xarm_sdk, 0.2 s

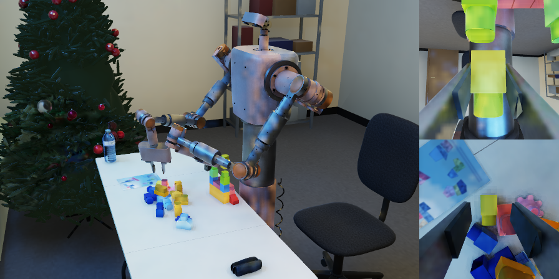R 442 -179 99, -18 -29 -94, -86 52 0, 42. L 200 50 195, -87 -18 -47, 20 -98 0, 30. Camera 863 1675 945, -32 -88 -34, -94 35 0
right.set_servo_cartesian([442.1, -179.1, 99.1, 179.8, -19.8, -121.1])
right.set_gripper_position(453)
left.set_servo_cartesian([199.6, 50.1, 194.6, 179.8, 62.1, 11.3])
left.set_gripper_position(327)

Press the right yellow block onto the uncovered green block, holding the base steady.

right.set_servo_cartesian([439.7, -176.5, 97.7, 179.7, -19.7, -120.8])
right.set_gripper_position(447)
left.set_gripper_position(174)
